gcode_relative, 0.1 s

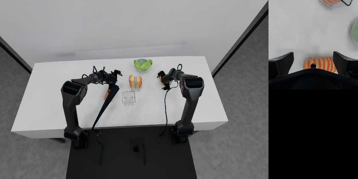R 401 -255 96, 29 23 -93, 88 30 35, 88. L 406 72 128, 32 -43 -84, -82 32 -47, 93. Camera -190 -13 1071, 48 -3 -87, -5 -100 1

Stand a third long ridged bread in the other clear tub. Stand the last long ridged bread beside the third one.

T1 G91 G1 X3.8 Y-15.3 Z-1.1 A-5.6 B-2.2 C5.1 S88.4
T2 G91 G1 X-6.2 Y10.5 Z-5.6 A5.3 B-3.7 C-4.5 S94.1
